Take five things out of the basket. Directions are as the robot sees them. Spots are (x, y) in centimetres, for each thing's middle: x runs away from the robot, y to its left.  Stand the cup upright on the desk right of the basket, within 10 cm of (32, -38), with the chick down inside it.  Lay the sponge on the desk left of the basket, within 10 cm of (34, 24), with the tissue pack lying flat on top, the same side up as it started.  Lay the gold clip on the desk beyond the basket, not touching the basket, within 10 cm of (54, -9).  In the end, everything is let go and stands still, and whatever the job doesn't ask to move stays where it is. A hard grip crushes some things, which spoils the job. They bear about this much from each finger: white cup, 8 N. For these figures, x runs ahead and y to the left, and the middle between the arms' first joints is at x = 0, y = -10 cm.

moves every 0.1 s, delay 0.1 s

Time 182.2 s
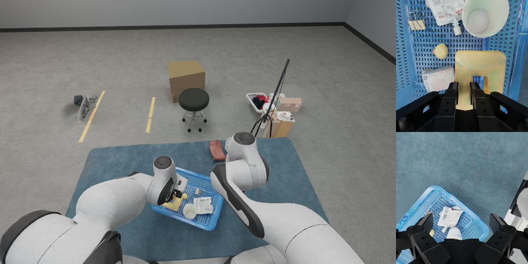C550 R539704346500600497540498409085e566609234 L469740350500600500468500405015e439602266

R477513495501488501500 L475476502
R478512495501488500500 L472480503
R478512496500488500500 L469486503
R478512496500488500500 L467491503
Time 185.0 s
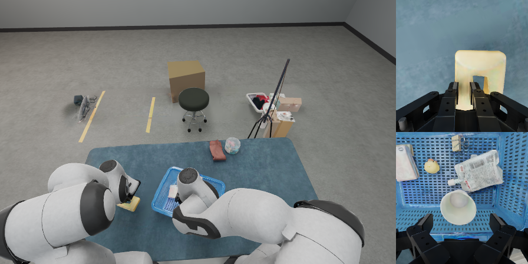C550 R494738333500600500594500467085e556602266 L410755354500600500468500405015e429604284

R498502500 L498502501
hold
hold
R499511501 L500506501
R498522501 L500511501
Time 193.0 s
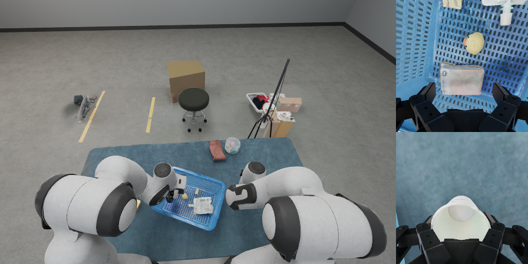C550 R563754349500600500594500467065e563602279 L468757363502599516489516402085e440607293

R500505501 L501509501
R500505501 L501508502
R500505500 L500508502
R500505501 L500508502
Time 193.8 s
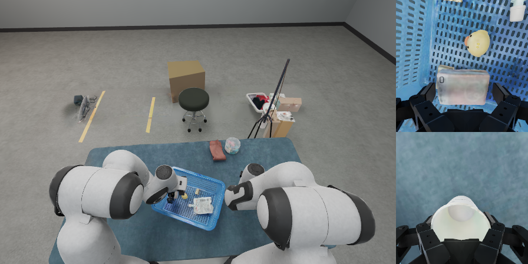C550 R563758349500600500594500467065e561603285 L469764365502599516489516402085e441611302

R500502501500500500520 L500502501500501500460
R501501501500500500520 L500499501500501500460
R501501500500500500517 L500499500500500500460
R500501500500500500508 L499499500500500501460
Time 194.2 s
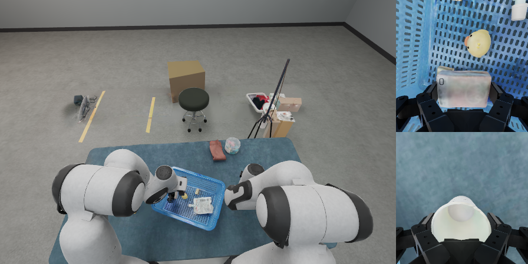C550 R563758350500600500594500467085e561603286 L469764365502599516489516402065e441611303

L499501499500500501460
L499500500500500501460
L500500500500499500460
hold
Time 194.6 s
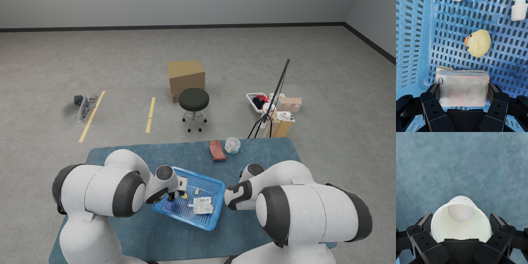C550 R563758350500600500594500467085e561603286 L469765365502599516489516402065e442611303

hold
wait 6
R500486500 L500488499
R500473500 L500475499
R491457500 L498456500499502500490
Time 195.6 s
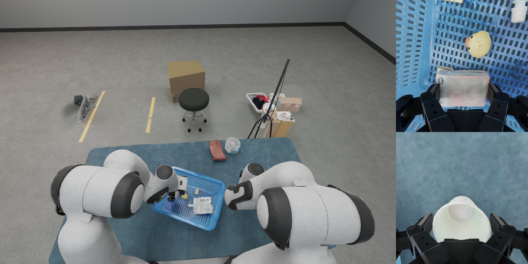C550 R562754350500600500594500467085e563603279 L469760365502599516490516402065e441609296

R482452499 L498447499499503501490
R471467501 L495454496498503500490e505485440
R469483503 L491463495498503500490
R467494504 L485474496498503500490
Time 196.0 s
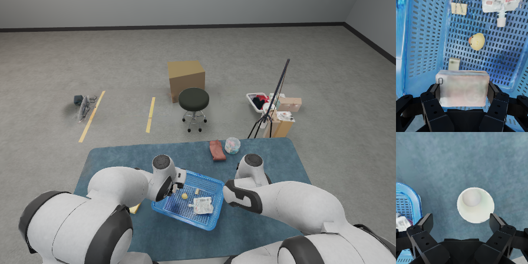C550 R554739351500600500594501467085e566602261 L468743364502599514486514402065e441603278

R480495503 L490484500
R480495503500501500461 L484489497499502501490
R474498503500501500461 L475495493498503501490
R462497505500500500464 L464492493498503500490
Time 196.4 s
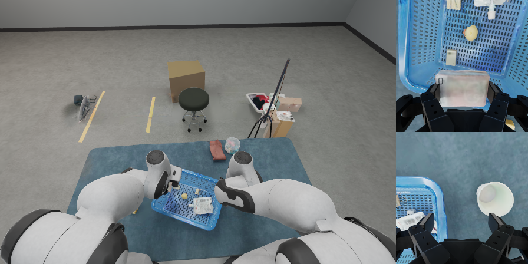C550 R541738352499600500594501467072e564602263 L459737362501599510483510402065e441602268

R477498503500500499474 L478492496
R481500503500501500484 L481496496499503500490
R474500503500501500493 L475500494498503501490
R462501506 L463499493498503501490
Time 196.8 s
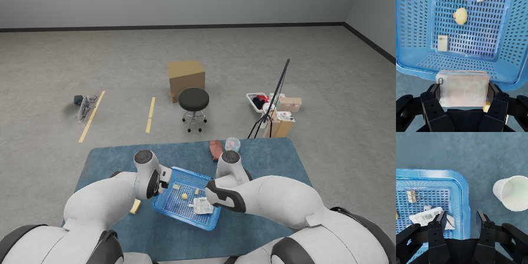C550 R530737353499600501594501466046e562602267 L449736359502600508479508402065e439602263

R477500504 L476498496
R481502504 L480501496500502500490
R475503504 L475504495499503500490
R462504505 L463505493499503501490
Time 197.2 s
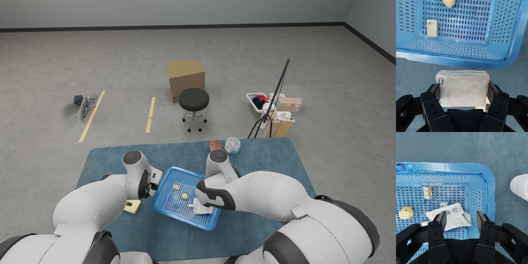C550 R520738354500600500594501466046e558601271 L440736357502600506476506403065e438602261

R477503504 L476502496
R481503504 L481503497500502501490
R475506504 L476507496499503500490
R463509505 L464511493498503500490
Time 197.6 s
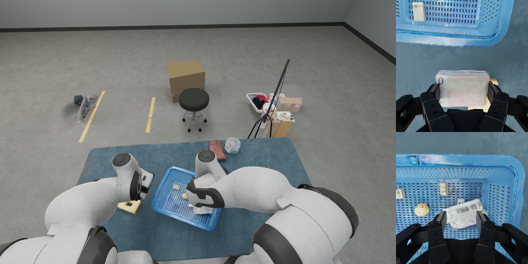C550 R507740355500600501594501467046e553602278 L428738354501600504473504404065e436602262

R477507504 L476507497
R483506505 L482508498500502501490
R480507504 L481510498
R473509504 L475513496499502501490
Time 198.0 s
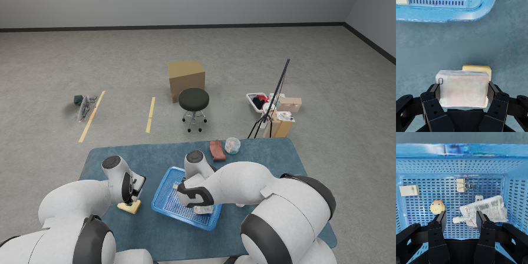C550 R498743356499600500594501466046e548604284 L419741352501600502471502404065e435601265

R480508504 L479510497
R490503504 L489505500
R492503503 L490504500500501501490
R491504502 L491505499
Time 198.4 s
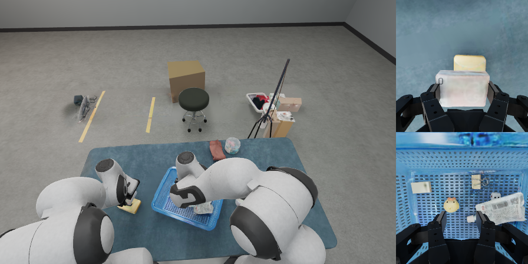C550 R489746357499600500594501466046e543606290 L412746350500600501469501405065e432602270

R492504502 L491505500500502500490
R494503502 L493504501
R495502502 L493503501
R494502502 L494503501
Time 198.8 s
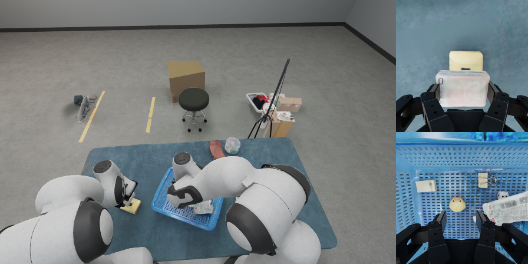C550 R486747357499600500594501466046e542607292 L409747349501600500468500405065e431602272

R494503502 L493504500
R495502502 L494503500
R499501501 L496501501
hold
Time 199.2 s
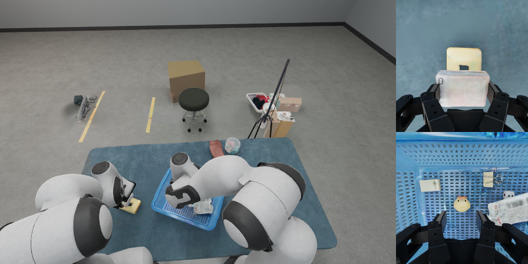C550 R484748358499600500594500466046e540607293 L407749349501600500468500405065e431602274

hold
hold
hold
hold
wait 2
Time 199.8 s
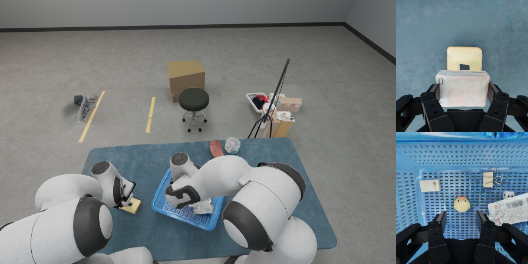C550 R484748358500600500594500466046e540608294 L407749349500600501468501405065e430602275

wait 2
R500510500 L500510500499502501490
R500518501 L500518500
R500520501 L500519500500501500490
R500515502 L500513501
R499510501 L500509501
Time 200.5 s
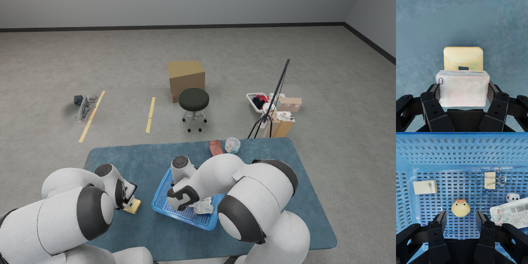C550 R485755358500600500594500466046e538609297 L407755349500600500466500406065e428603281

R499510501 L500510500
R499510501 L500510500
R499508502 L500507501
R499505501 L501504501
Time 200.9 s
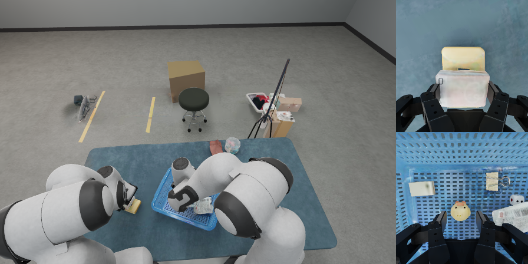C550 R485758358500600500594500466046e536611300 L407759349500600500465500406065e427605286

R498506501 L501505500
R498507501 L501506500
R499508501 L501507500
R499505501500500500460 L501504501500500500517
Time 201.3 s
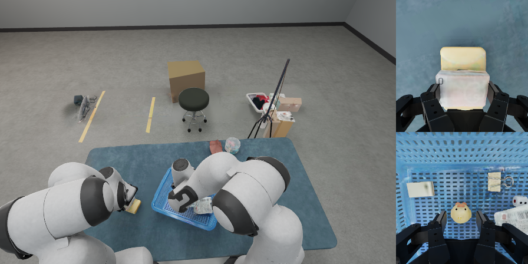C550 R485761358500600500594500466046e535612301 L407761349500600500466500406065e426605288

R499501501500500500460 L501500501500500500517
R499499500500500500460 L501499501500500500517
R500500500499500500467 L501499500500500500512
R500500500500500500476
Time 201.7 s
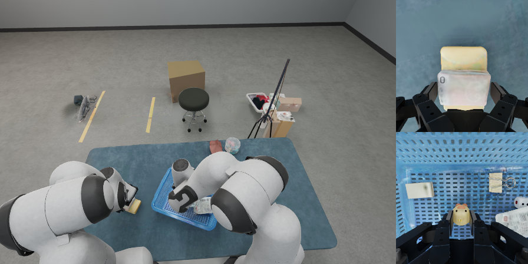C550 R485761358500600500594500466024e535612302 L407761349500600500465500406082e426606289

R499500500500499500476
R499500500500499500476
hold
hold
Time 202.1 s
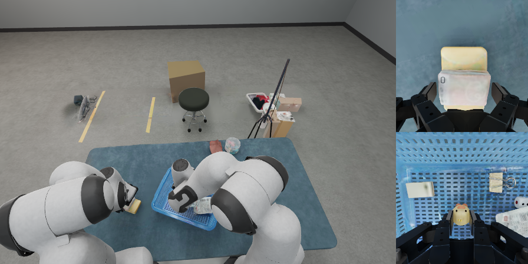C550 R484761358500600500594500467024e536612301 L407761349500600500465500406082e427605286

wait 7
R500489500 L501487500
R500478500 L501474500
R509463498 L519464501501500499500
R518457495 L536467502502500499500
R525466494 L544478503502499499500
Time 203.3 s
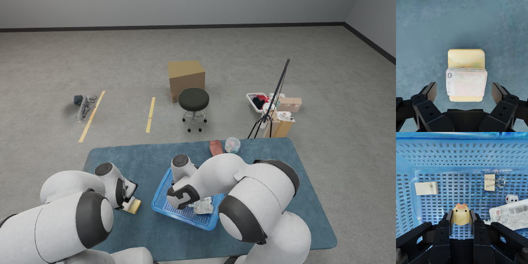C550 R487748358500600500594500467023e541608294 L414749350500600502465502406082e431602275

R525476495 L535484503502499499500
R525484495 L528487502502499499500
R517489497 L519491501
R518487496 L523493501501499499500
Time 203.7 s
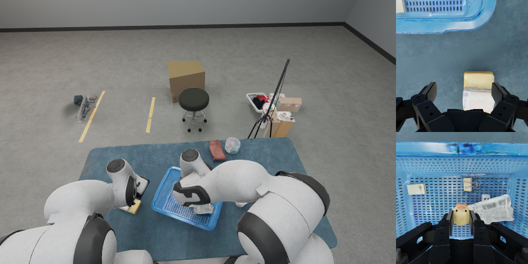C550 R496741357500600500594500467023e548604284 L426743352501600505466505406082e435601266

R521487495 L527493503502499498500
R530483495 L536490504
R519488496 L523493502
R518493496 L520497502501499500460
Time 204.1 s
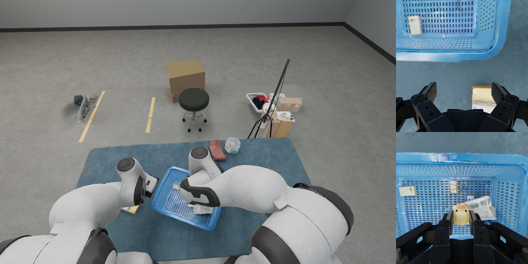C550 R505735356500600500594500467023e554602276 L437740353502600507467507406082e437602261

R524494496 L527497504503499499460
R534490495 L539496505503500499461
R522492495 L524497503502499499470
R519498495 L520499504501499499480
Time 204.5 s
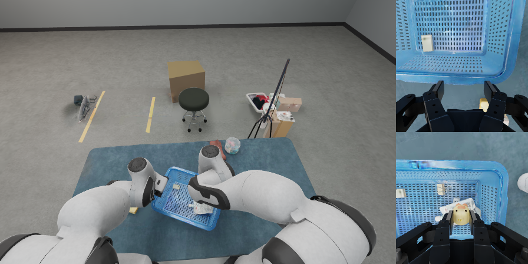C550 R515732355499600500594500467023e558601269 L449738354503599510468510406056e438602260

R525501496 L527501504502499499489
R535498496 L540502504
R522497496 L525502503501500499500
R519500496 L520502504501499499500
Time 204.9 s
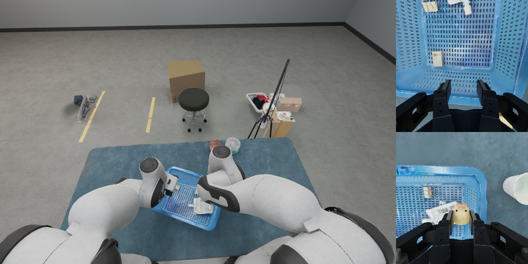C550 R526731354500600500594500467023e561602264 L461738355503599512468512406040e440602262

R525503496 L526503505503499498500
R536503495 L539505504
R522501496 L525504503
R518502496 L520504506501499500500
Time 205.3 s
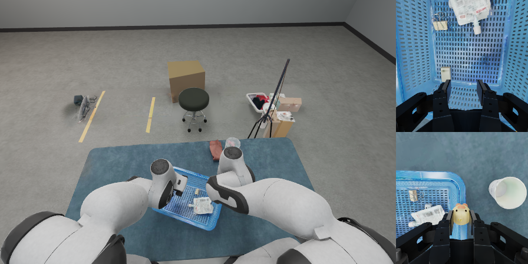C550 R536732353500600500594500467023e564602260 L472739357505599515469515406040e442602267

R524505496 L525506506503499499500
R535506495 L538509504503499499500
R522503496 L524506503
R517503497 L519505506501500500500
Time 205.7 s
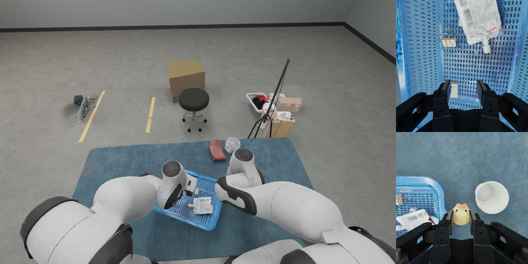C550 R548734351500600500594500467023e565602258 L485742359505598518471518406040e444603275

R520505497 L522506505502500499500
R526506496 L529509503
R520505497 L522508503
R511503498 L512504505501499500500
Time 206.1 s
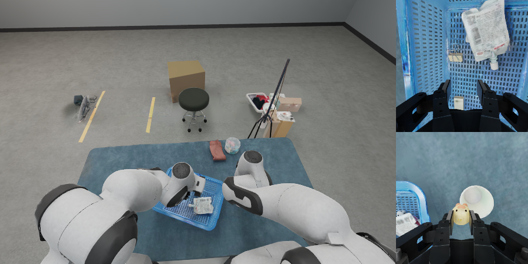C550 R556735351500600500594500467023e566603257 L493744360506598519471520407040e445604281

R509503498 L511503503
R509503498 L511503502
R508502499 L511504502501500499500
R507502499 L509504502
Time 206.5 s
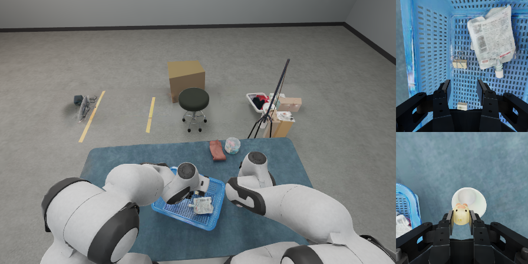C550 R559736350500600500594500467023e566603257 L498746361506598521471521407040e445605285

R506502499 L507503502
R507503499 L507502502
R506503499 L508502502
R505502499 L507503502
